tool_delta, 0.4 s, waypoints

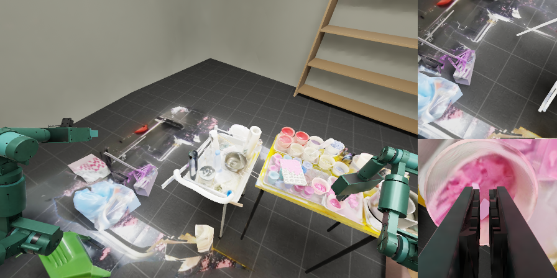R 586 749 385, 1 100 0, 99 -1 16, 6. L -472 467 498, 0 67 75, 100 0 1, 80. Base. Camera 825, 0 70 71, 100 0 0

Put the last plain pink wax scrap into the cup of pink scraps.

R500500520501499499496 L500500500500500501500 B500500500
